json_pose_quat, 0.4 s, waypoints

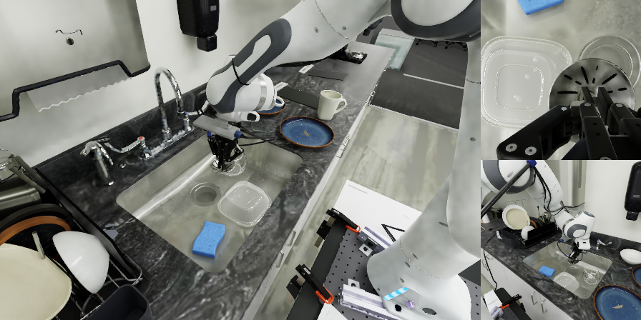R 576 2 1, -4 26 -96, 100 6 -2, 12. Camera 203 456 543, 42 -63 -66, -81 -59 5
{"arm": {"position": [0.576, 0.002, 0.001], "rotation": [0.105, -0.679, -0.721, -0.085], "gripper": 0.012}}

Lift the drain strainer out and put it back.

{"arm": {"position": [0.630, 0.038, -0.102], "rotation": [0.100, -0.687, -0.713, -0.097], "gripper": 0.000}}
